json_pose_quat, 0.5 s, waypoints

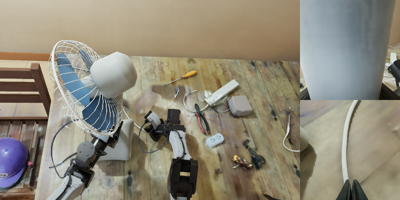R 596 -190 16, 42 59 -69, 79 -61 -4, 5. L 487 -23 296, 85 -52 10, -52 -85 -5, 54. Camera -4 -3 1152, 56 -16 -81, -8 -99 13
{"right": {"position": [0.596, -0.190, 0.016], "rotation": [0.191, -0.829, -0.396, -0.347], "gripper": 0.005}, "left": {"position": [0.487, -0.023, 0.296], "rotation": [0.185, 0.639, -0.198, 0.720], "gripper": 0.054}}

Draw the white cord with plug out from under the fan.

{"right": {"position": [0.628, -0.217, 0.019], "rotation": [0.125, -0.877, -0.284, -0.367], "gripper": 0.000}, "left": {"rotation": [0.185, 0.638, -0.198, 0.720], "gripper": 0.040}}
